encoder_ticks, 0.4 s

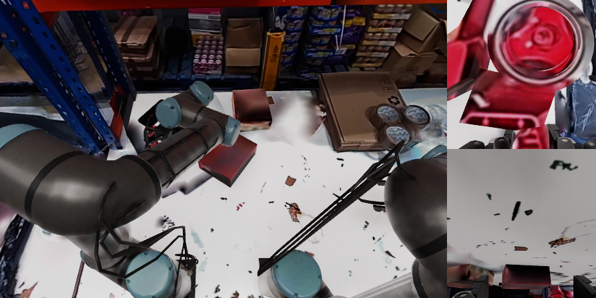R joints -150 -106 -110 -97 134 -143, 233 -483 139, 36 77 -53, -91 42 0, 87. L joints 62 -85 116 -92 -60 321, 429 250 133, -14 64 -75, 1 76 65, 38. Camera -103 -7 950, 54 0 -84, -2 -100 -1
338,848,800,941,3572,423,87,2748,1082,3373,1001,1363,5702,38

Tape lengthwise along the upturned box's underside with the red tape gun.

338,848,800,941,3572,423,88,2982,880,3610,763,1091,5848,0
